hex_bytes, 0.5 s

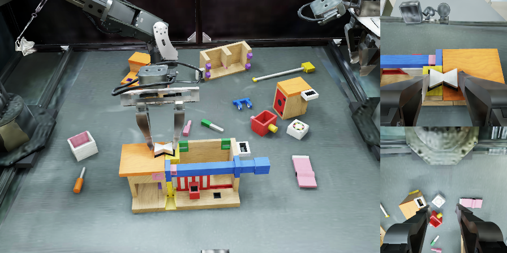R 323 377 557, 0 100 0, -1 0 -100, 36. L -66 475 442, 3 71 -70, -100 0 -4, 35. Camera 586, -2 70 72, 100 3 0

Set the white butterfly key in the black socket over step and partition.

8008008008008008006717FD80381E800800800FFF
